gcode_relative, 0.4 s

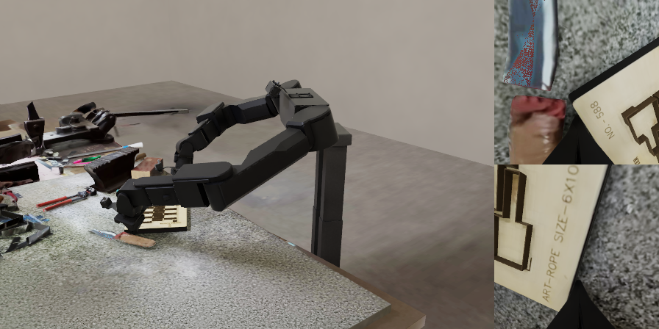R 538 -128 13, 14 29 -95, 25 -94 -25, 0. L 685 178 13, 4 -33 -94, -46 -84 27, 0. Base. Camera 498 1674 775, -11 -93 -34, -99 12 0

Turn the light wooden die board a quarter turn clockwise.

T1 G91 G1 X-9.0 Y8.7 Z1.2 A0.6 B-0.1 C0.7 S0.0
T2 G91 G1 X6.3 Y-2.2 Z1.5 A0.3 B-0.4 C-0.3 S0.1
